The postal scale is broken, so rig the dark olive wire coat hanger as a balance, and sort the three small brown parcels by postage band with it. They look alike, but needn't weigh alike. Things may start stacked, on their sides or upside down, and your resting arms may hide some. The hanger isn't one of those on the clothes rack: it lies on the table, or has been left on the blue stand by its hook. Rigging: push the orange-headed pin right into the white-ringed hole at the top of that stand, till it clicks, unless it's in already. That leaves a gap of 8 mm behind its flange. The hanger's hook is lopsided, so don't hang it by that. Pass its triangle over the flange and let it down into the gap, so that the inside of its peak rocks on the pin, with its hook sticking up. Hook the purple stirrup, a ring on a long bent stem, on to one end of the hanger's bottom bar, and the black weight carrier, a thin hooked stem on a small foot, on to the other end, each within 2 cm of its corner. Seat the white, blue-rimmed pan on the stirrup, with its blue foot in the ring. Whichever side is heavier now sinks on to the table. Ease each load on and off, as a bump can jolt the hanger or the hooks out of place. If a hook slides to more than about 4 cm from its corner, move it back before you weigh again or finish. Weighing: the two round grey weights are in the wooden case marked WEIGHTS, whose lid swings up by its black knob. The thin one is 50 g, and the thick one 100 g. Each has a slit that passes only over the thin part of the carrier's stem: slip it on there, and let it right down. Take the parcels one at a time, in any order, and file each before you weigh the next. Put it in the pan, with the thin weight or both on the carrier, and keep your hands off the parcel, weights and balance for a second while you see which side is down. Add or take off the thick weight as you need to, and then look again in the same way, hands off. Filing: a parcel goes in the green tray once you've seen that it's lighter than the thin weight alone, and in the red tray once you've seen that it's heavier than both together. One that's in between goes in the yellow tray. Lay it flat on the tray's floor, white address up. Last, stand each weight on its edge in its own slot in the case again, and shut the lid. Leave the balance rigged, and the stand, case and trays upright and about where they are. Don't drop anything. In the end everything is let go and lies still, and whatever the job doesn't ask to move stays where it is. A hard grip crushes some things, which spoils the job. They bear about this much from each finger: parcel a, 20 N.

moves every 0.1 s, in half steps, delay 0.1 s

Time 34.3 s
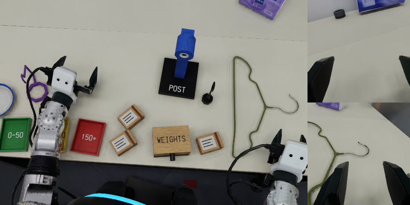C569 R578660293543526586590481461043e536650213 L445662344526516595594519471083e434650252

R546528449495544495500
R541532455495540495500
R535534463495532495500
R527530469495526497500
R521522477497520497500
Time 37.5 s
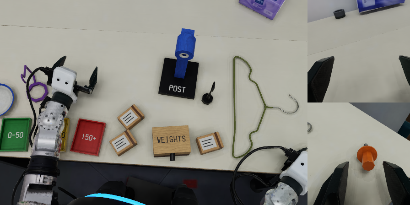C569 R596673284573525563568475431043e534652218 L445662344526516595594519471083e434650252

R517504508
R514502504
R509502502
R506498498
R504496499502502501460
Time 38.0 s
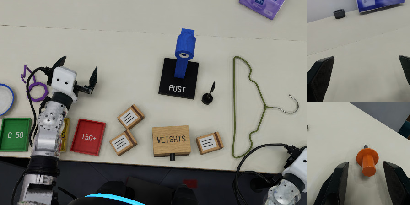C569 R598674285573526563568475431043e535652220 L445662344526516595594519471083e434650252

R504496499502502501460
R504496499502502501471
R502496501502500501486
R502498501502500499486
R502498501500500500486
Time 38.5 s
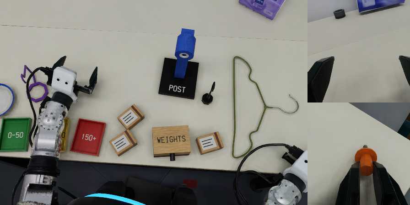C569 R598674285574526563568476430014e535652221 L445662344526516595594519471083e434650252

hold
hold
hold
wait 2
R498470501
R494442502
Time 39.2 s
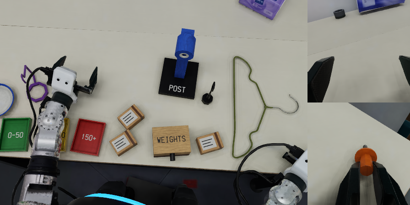C569 R599673285574526562568476430014e535652220 L445662344526516595594519471083e434650252

R460424512504492501490
R426424519507488504490
R398426527508482506490
R387426532508480506490
R384430531507478504490
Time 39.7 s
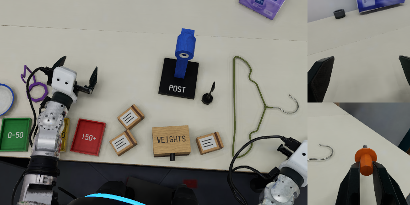C569 R587657289569524569573480434014e533653219 L445662344526516595594519471083e434650252

R382434532507478504490
R396446528504480499490
R407458524501482498490
R419466521500484494490
R444478514499488496490
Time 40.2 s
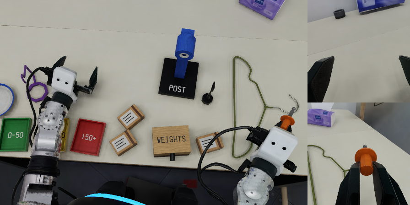C569 R565644296557521579582483445014e529653221 L445662344526516595594519471083e434650252

R442480515499488496490
R436478516498486494490
R421472523500482492490
R442482515500488494490
R442484515500488494490
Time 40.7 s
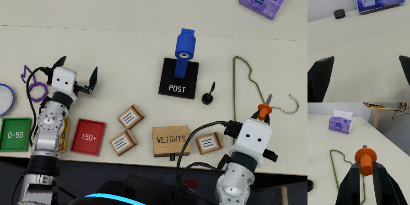C569 R551638300549518586587480455014e529653226 L445662344526516595594519471083e434650252

R434482517500486492490
R421476523499482490490
R442486515498486492490
R441490513501486489490
R434486515504484484490
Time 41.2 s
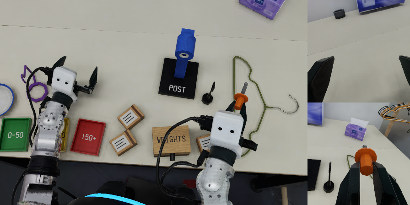C569 R538634304540515590590474464014e528653233 L445662344526516595594519471083e434650252

R423482520505482482490
R419488523502482479490
R421494523502482477490
R423494522502482479490
R448498515502488485490
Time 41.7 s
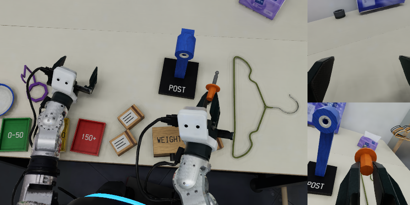C569 R523630308528506596589462476014e528652237 L445662344526516595594519471083e434650252

R458498512503490489490
R462496511503492489490
R462492511503492489490
R467494509502494491490
R475498507502496491490
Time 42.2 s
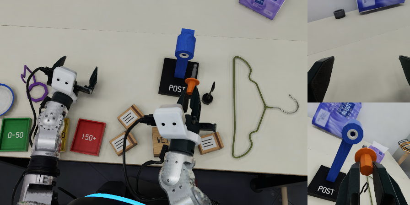C569 R513629310520502598587454483014e528651241 L445662344526516595594519471083e434650252

R479498506502498493490
R483496505502498493490
R483494507
R483496507503498495490
R485498506
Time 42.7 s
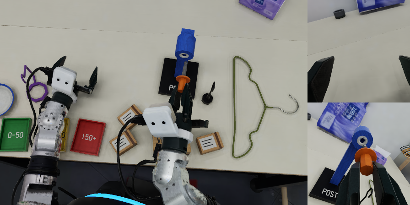C569 R509629311517501599586451486014e527650243 L445662344526516595594519471083e434650252

R490496503
R496494501
R499496502
hold
R501496502
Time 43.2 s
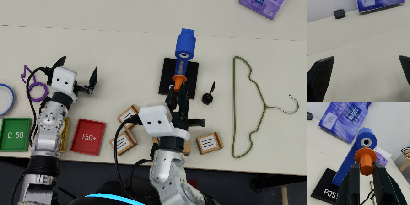C569 R508629312516500599585449487014e526650244 L445662344526516595594519471083e434650252

R500494500
hold
hold
hold
hold
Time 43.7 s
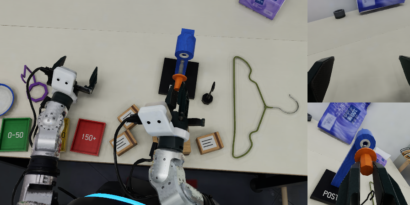C569 R508628312516499599585450486014e526650244 L445662344526516595594519471083e433650252

hold
L527480494498512492481
L553462489494526485481
L573446485492534479488
L576444482490536478500
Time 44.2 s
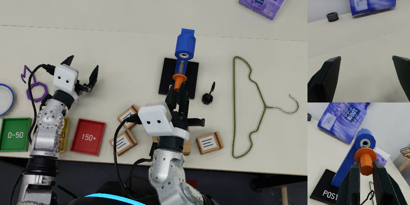C569 R508628312517500599585449485014e526650244 L449660343533516593592516465066e433650252

L580442483491538477500
L580442481491538477500
L580444481491538476500
L577444480489538476500
L577444480490538478500
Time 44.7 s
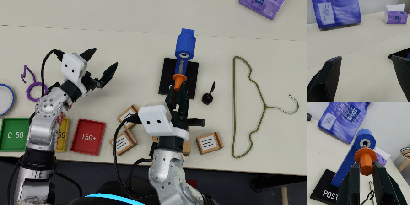C569 R508628312517500599585449485014e526650244 L467646340561514578579498439064e432648258

L577444480490538478500
L577446480490538478500
L576446480488538479500
L548468486452522457500
L523490491418506438500
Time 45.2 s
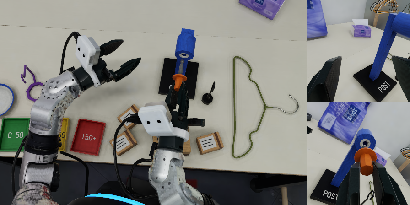C569 R508628312517500599585449485014e526650244 L483634336581508558559481421064e436645267

L505502495391496425500
L500502494388498422500
L502500491388500422500
L502502487388500422500
L527494478424516445500
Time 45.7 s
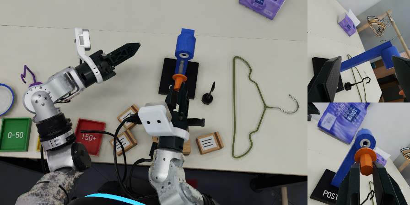C569 R508628312517500599585449485014e526650244 L485634337581508559531409471064e449644275

L544484473461530465500
L541482482487524485500
L548478484495524489500e491496505
L548476484497524490500e489496505
L554476485495528491500
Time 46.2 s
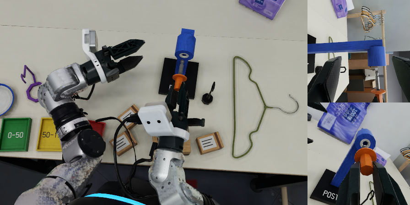C569 R508628312517500599585449485014e526650244 L490633335588506548510401495064e457639279

L544480485498520492500
L534482488500516494500
L532482489500516494500
L533482491500516494500
L531486491499516496500
